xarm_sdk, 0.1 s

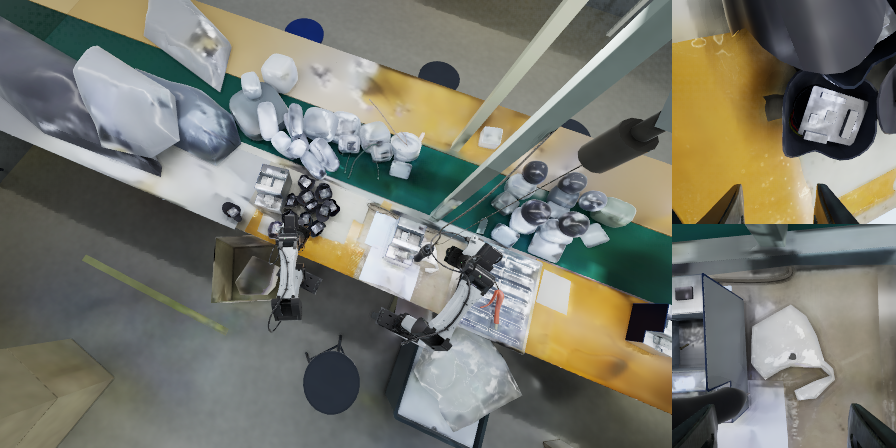R 333 -295 287, 46 13 -88, 2 -99 -13, 60. L 175 305 116, 36 -7 -93, 92 -13 36, 33. Camera -29 76 1343, 25 10 -96, 42 -91 2
right.set_servo_cartesian([332.8, -294.7, 287.0, -171.3, -27.4, -2.9])
right.set_gripper_position(522)
left.set_servo_cartesian([174.7, 305.1, 116.1, 158.7, 1.3, 81.5])
left.set_gripper_position(281)

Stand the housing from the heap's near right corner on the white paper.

right.set_servo_cartesian([332.9, -294.7, 287.0, -171.3, -27.4, -2.9])
right.set_gripper_position(521)
left.set_servo_cartesian([176.6, 302.1, 108.0, 159.5, 1.8, 80.9])
left.set_gripper_position(272)
